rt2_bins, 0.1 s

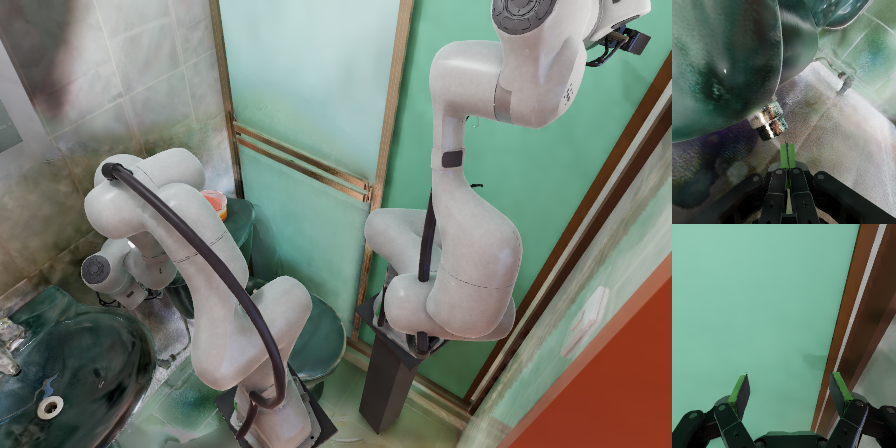R -143 -377 832, 7 -94 -34, -100 -7 0, 87. L 563 333 -65, 40 -23 -89, -73 50 -46, 1. Camera -431 428 1137, 51 -46 -73, -63 -78 5

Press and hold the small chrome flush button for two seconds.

0 128 128 128 128 128 128 0 128 124 128 128 128 128 255
